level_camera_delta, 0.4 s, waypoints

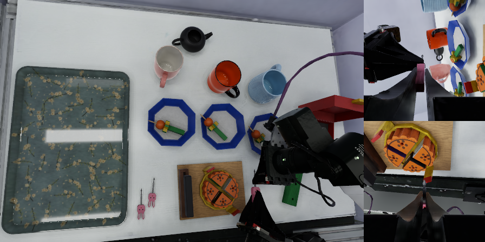R 319 556 -60, -16 98 -13, 98 15 -11, 4. L 322 559 -105, 48 20 85, -16 98 -14, 10. Camera 708, 21 97 15, 98 -21 0

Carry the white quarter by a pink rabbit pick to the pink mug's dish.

R500500500500500500521 L500500500500500500490
